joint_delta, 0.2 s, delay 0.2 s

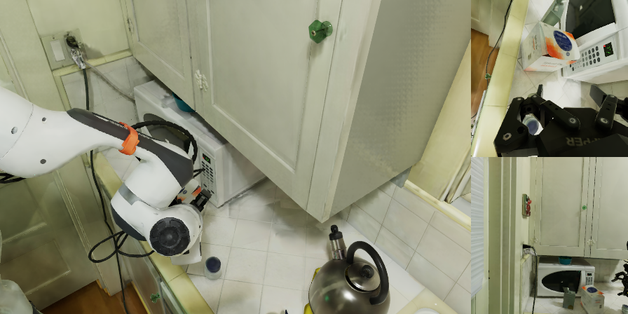R joints -40 -10 -4 -151 71 132 0, 415 -217 175, 65 36 -67, 76 -30 58, 84. Camera -120 -636 944, 67 36 -65, 47 -88 0

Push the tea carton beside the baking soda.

R503504499503500502501501
